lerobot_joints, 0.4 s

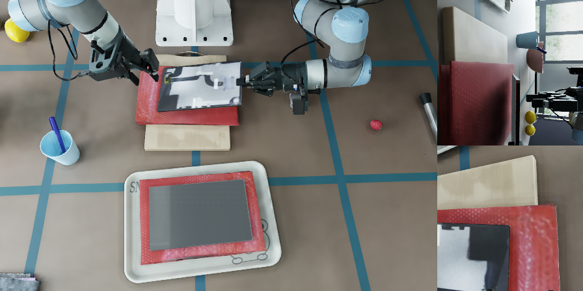R joints 24 -75 110 -61 109 84, 320 -136 87, 4 38 -93, -9 -92 -38, 60. L joints -30 -108 -99 -8 -240 75, 347 125 103, -10 -96 -27, -3 -27 96, 6. Camera 850 2 799, -41 7 -91, 6 100 5
{"right_j1.pos": 24.1, "right_j2.pos": -75.5, "right_j3.pos": 110.3, "right_j4.pos": -60.7, "right_j5.pos": 109.0, "right_j6.pos": 84.2, "right_grip.pos": 69, "left_j1.pos": -30.0, "left_j2.pos": -108.2, "left_j3.pos": -99.3, "left_j4.pos": -7.8, "left_j5.pos": -239.5, "left_j6.pos": 75.0, "left_grip.pos": 7}

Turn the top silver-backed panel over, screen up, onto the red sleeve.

{"right_j1.pos": 25.1, "right_j2.pos": -78.0, "right_j3.pos": 111.3, "right_j4.pos": -55.3, "right_j5.pos": 110.2, "right_j6.pos": 85.1, "right_grip.pos": 69, "left_j1.pos": -30.3, "left_j2.pos": -108.0, "left_j3.pos": -100.2, "left_j4.pos": -7.1, "left_j5.pos": -239.3, "left_j6.pos": 74.8, "left_grip.pos": 0}
